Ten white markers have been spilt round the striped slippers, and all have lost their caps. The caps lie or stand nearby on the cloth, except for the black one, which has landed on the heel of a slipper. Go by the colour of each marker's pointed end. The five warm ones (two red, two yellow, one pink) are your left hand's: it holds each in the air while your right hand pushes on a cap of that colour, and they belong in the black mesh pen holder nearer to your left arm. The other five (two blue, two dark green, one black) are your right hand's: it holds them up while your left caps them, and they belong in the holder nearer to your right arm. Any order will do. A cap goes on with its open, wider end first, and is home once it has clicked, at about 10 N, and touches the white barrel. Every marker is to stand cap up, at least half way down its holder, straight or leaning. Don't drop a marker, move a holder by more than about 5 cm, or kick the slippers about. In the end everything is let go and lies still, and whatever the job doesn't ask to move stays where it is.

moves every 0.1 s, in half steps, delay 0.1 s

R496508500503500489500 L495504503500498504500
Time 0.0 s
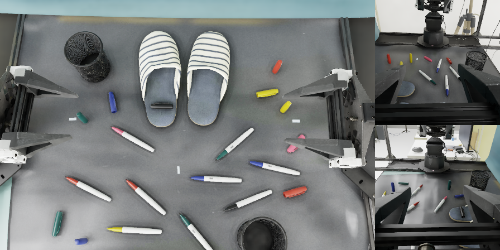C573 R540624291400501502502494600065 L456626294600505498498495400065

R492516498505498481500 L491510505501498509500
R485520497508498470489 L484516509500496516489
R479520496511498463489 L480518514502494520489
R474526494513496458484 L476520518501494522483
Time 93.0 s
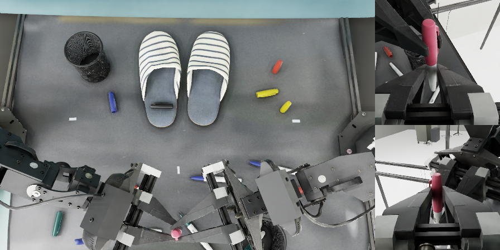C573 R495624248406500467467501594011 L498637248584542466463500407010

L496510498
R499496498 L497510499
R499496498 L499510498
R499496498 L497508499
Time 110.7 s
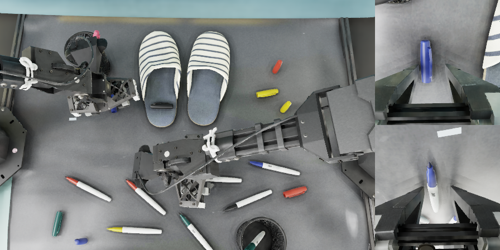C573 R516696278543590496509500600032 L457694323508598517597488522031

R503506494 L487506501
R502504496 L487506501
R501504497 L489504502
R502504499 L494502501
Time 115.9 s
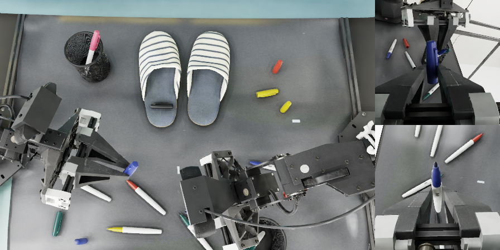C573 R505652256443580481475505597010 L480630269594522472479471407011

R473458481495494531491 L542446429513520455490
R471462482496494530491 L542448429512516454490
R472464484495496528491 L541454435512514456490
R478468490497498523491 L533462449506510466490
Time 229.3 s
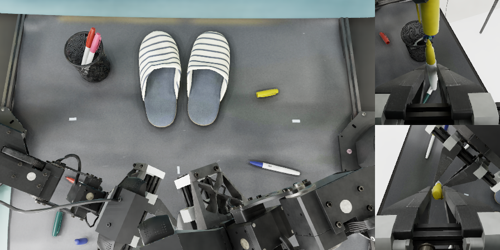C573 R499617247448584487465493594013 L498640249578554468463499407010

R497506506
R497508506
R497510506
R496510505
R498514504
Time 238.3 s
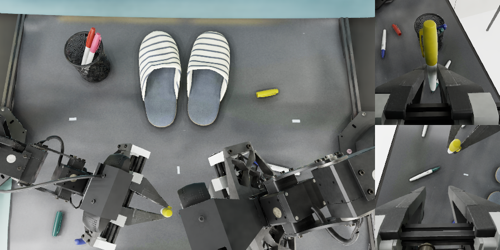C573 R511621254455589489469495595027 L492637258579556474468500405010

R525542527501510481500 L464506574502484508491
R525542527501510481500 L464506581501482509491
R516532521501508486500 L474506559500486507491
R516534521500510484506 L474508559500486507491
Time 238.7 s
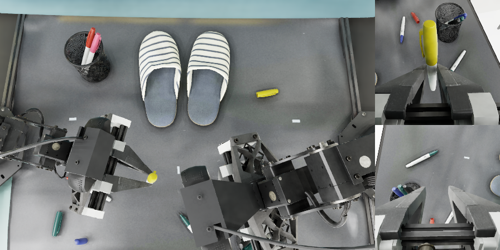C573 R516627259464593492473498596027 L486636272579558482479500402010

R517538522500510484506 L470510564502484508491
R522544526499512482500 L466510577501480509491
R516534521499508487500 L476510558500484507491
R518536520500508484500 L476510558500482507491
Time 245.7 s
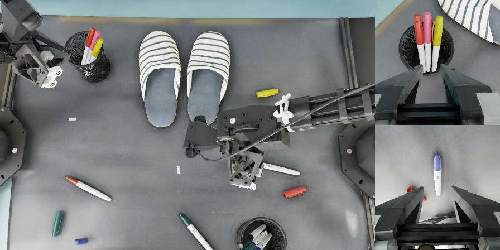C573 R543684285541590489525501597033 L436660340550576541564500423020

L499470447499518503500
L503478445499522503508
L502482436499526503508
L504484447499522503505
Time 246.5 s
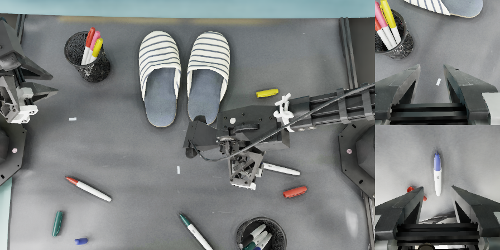C573 R543684285541590489525501597033 L435654316557579523538500407028

L500502433499534505505
L501502442499528505500
L502504439499532505500
L504504431500536504500
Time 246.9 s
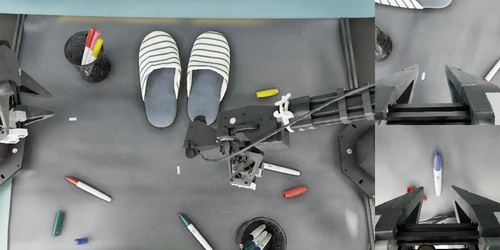C573 R543684285541590489525501597033 L435654308559580514524500403032

L502506443500530504500
L503506438500534504500
L503508434500536504500
L502508443500530504500
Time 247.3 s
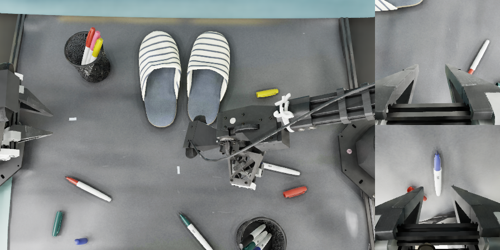C573 R543684285541590489525501597033 L436655297559581503505500400032

L503510438500534504500
L505512432500536504500
L505510444500530504500
L504510440502532503500
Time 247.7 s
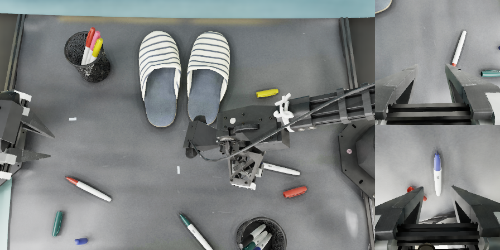C573 R543684285541590489525501597033 L436656286557582491485500401032

L507510431502534503500
L506506443502528503500
L508508438502528503500
L514506432501530502500
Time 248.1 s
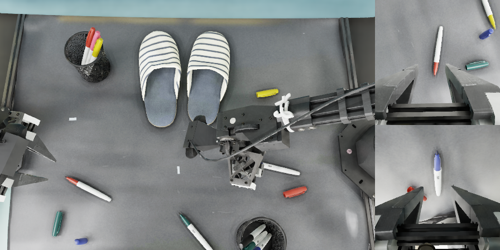C573 R543684285541590489525501597033 L436660276551584482467500405032

L512502440500526500500
L513502435500524500500
L515506429501526502500
L513502439500522500500
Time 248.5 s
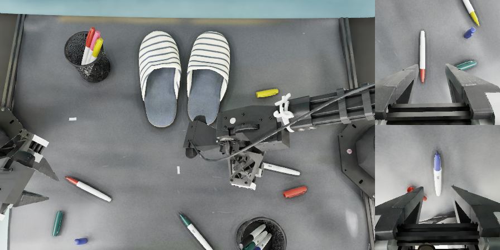C573 R543684285541590489525501597033 L437662267547585476455500411032

L512506437501522502500
L514510436501520502500
L512508440500520500500
L510510450502516499500
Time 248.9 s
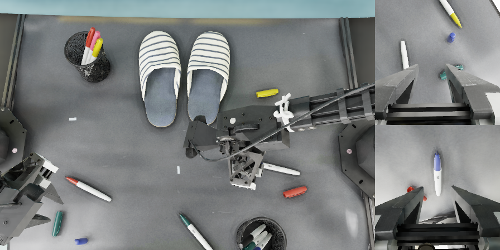C573 R543684285541590489525501597033 L438666256540587472443499418032

L513508455502512499500
L513508458500512500500
L511506463500510500500
L510500473499506498500
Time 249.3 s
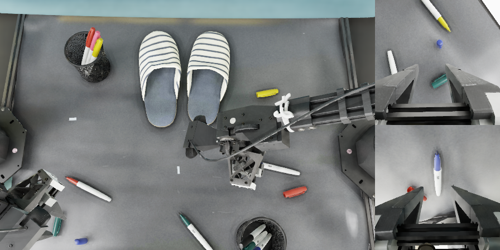C573 R543684285541590489525501597033 L438669251537588471439500421032

L509500479
L510502481499504498500
L510504481
L508504482
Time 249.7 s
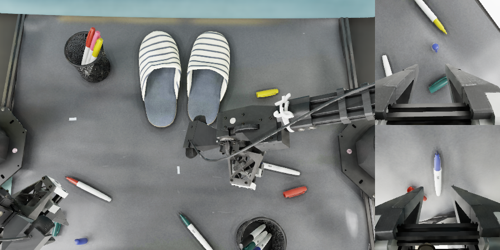C573 R543684285541590489525501597033 L439671248536589471437500422032

L509504483499504498500
L509502483
L509498488
L507492489
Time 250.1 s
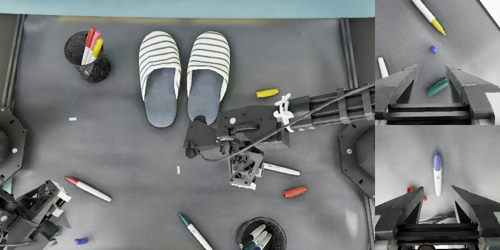C573 R543684285541590489525501597033 L439674247535589471437500423032

L507488489
L507490489
L507490489
L506490490
L505490493
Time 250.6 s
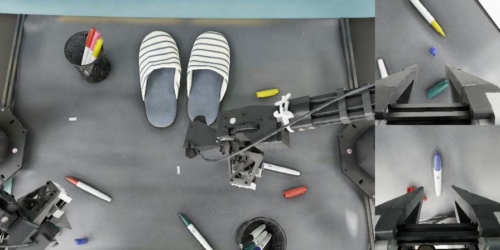C573 R543684285541590489525501597033 L440673247536589470436500423032

L504492495
L501496497
hold
hold
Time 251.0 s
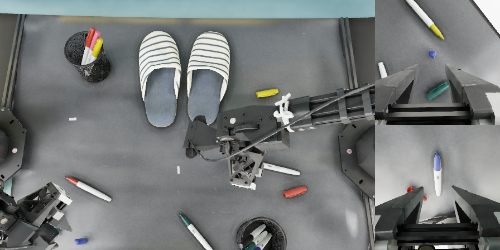C573 R543684285541590489525501597033 L440672246536588470436500424032

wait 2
R512520497 L504524500
R521536497 L508544498
R520536495 L504550500
R520534495 L501550502
R519532493 L501546502
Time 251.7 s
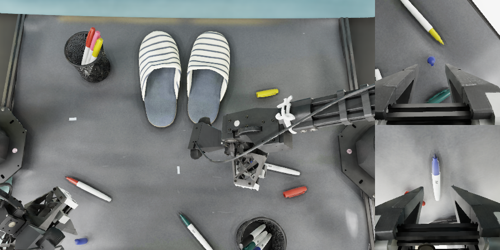C573 R546688285541591489526500597033 L442677244537587468435500424032

R518528492 L502542503
R517526493 L500536504
R512522493 L499534505
R512518493 L497530506
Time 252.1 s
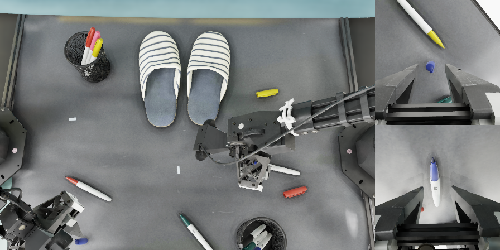C573 R548692284541591488527500596033 L443682242537587468435500424032

R510516494 L497526506
R509516492 L497524506
R508518493 L499524505
R508516493 L499522505
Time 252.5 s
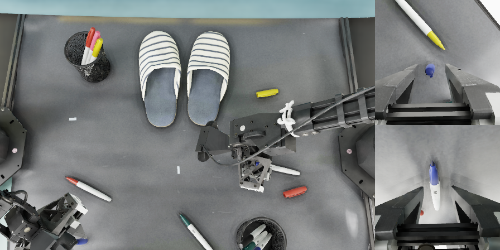C573 R549695284541591488527500596033 L444685242537588469435500424032

R506510494 L499514505
R504506495 L497510506
R503504494 L497508506
R503504494 L497506506
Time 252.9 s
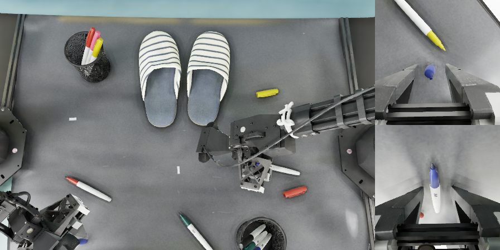C573 R550696284541591488527500596033 L444686242536588469435500424032

R504504495 L497506506
R502504496 L497506506
R503504498 L497506506
L497506506
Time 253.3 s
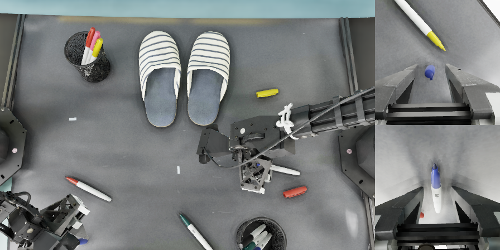C573 R550696283541590488526500597033 L444687242536588469435500424032

L497504506
L499504505
L498502504
hold
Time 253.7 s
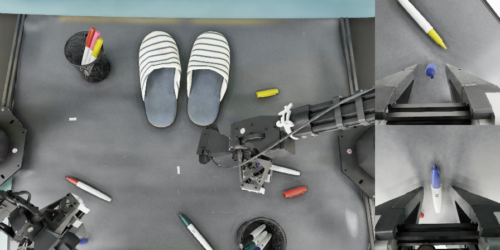C573 R550696283541590488526500597033 L444687242536588469435500424032

hold
hold
R500502500500500500467 L500500500501500502468
R500502500500498500467 L500500500500500500468
R500500500500498500480 L500500500500500500481
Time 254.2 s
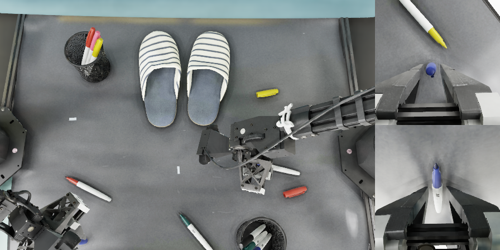C573 R550696283541590488526501597010 L444687243536588470436500423012

R500502500500500500491 L502498499500500500489
R500502500500500500491 L502500499500500500489
R498502501500500500491 L500500500500500500489
R498488501 L502486499
R498474501 L502470499
R494452497499496510491 L506444499
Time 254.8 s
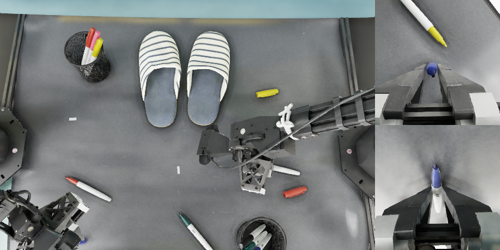C573 R551696283543590488525500597010 L443687243534589471436500423012

R483432494499494522491 L513422495
R473416490498490533491 L520408495497496495490
R469414486498486540491 L524400498496494493490
R461414481498484545491 L530398499496494493490
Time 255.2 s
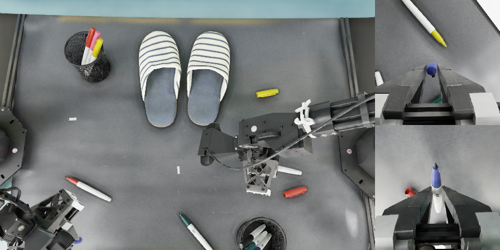C573 R548686281532594489521504598010 L444676244535589471436500423012

R456418477498482545491 L533398502496492493490
R452422472497482546491 L539400503496490493490
R446424471498482548491 L542400501498490492490
R438426469499482549491 L546400503498488492490
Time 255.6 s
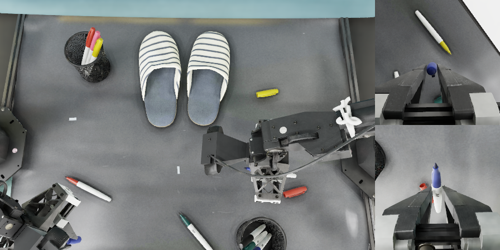C573 R542675277510599490508510599010 L449661245538588472440501420012

R434426466499482549491 L549400504498488492490
R428426463497484550491 L554404506498488492490
R427426461497484550491 L557406506498488492490
R427430461496486549491 L558412508496488493490
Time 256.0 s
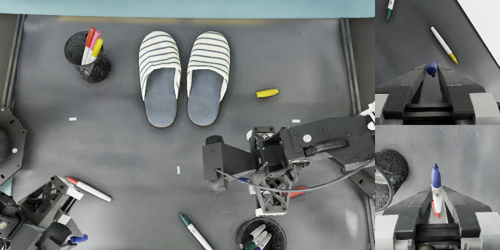C573 R533667271487598488495511599010 L456646246543587475445503417012

R425432462496486549491 L559416505499488494490
R444444475498492536491 L544440504500492496490
R444444475498492536491 L545444502500492496490
R436440470496492541491 L554438506499490494490
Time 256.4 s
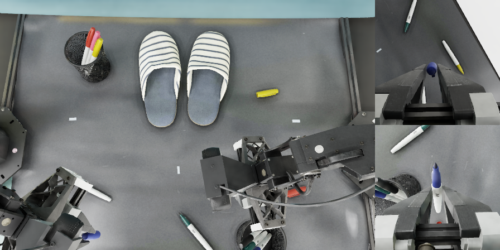C573 R523660264467593485484510598010 L465635248546586478451504413012

R446444474496494537491 L544446504499492494490
R443442473496494537491 L550444506499490494490
R436440470496492541491 L558440504499490494490
R445444476495494535491 L549450504497492495490
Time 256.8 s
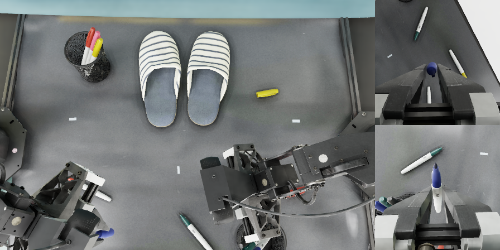C573 R516656260453586482479509597010 L472628249548586481454505411012

R443446473495494535491 L554450506499490494490
R437446472496494537491 L560452504499490494490
R444454475496494533491 L554456501499492494490
R449456476496496530491 L549462501499494494490
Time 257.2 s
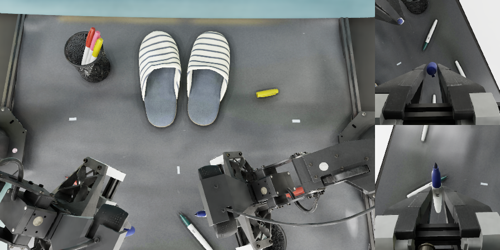C573 R507650254438575478472506596010 L482622250550585484460506409012

R452458481496496530491 L547468501499494494490
R455458482495498528491 L541472499499496494490
R460460486496498525491 L535472501499496494490
R469466490497498518491 L525474499497496495490
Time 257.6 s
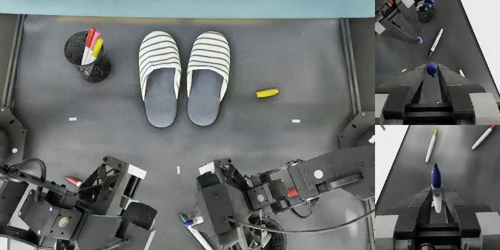C573 R501648252430567475469503595010 L489620250552584485462507408012

R473466493496500516491 L522478499499498494490
R471466494496500516491 L521482497499498494490
R472464491497500518491 L520484498499498494490
R473464493497500518491 L521482497497498495490
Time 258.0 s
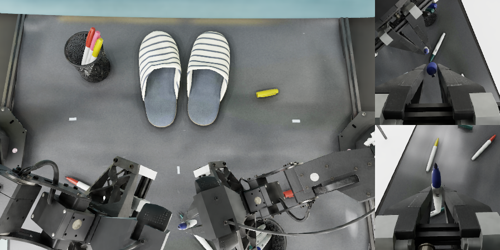C573 R499647250426563474469502595010 L491620249552584486463508408012

R473464493497500518491 L522482499497498495490
R475466493495500515491 L520480498496498493490
R479470496495500512491 L512480497499498494490
R485472497496500509491 L508478498499500494490
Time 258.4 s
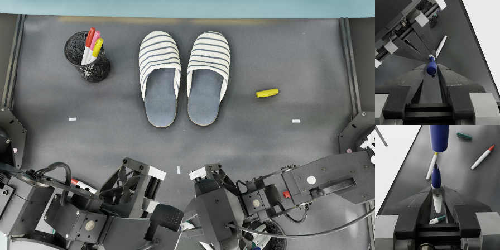C573 R497646249424559473468501595010 L494621249552584486463508407012

R487472501498502508491 L505478497497500495490
R486472504497502506491 L502478496497500495490
R487472501497502506491 L503480498
R487472501497502506491 L503476498497500495490
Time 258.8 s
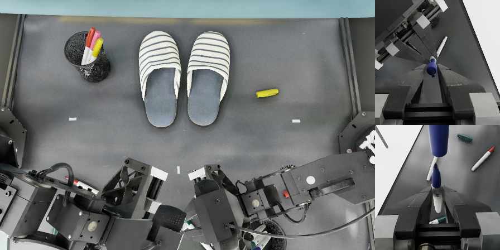C573 R496645249423558473467501595010 L494621249552584486463508407012

R489478502 L501480497
R494486501 L500488500
R497492502 L500492500
R499494503 L498494501
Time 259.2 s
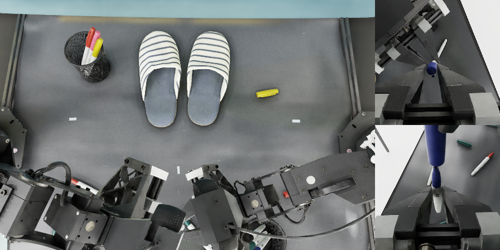C573 R495643249422556473467501595010 L495619249554583486464508407012

R499494503 L498494501
R499496503 L498494501
R498494501 L498494501
R501496502 L498496501
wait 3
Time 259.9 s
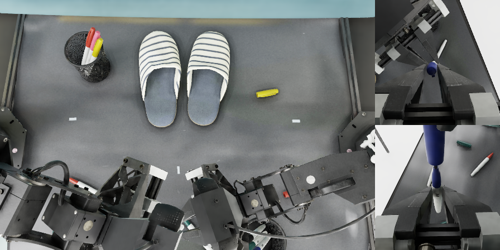C573 R495642249422556473468501595010 L495618249554583485464507407012

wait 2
L495502499
L489504497
L488506495
L493514495
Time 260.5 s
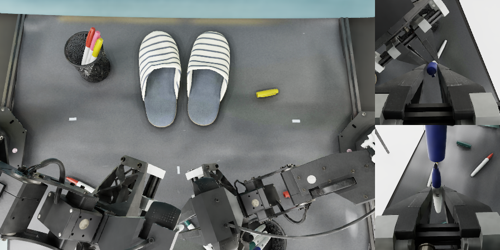C573 R495642249422556473468501595010 L494617249555582485464507407012

L495520496
L497518495
L496514493
L496512493
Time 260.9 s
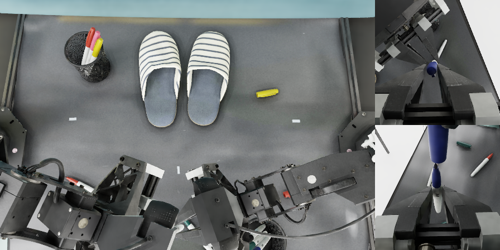C573 R495642249422556473468501595010 L494618249555582485464507407012

L495512496
L495512496
L494512494
L497508495
L498506497
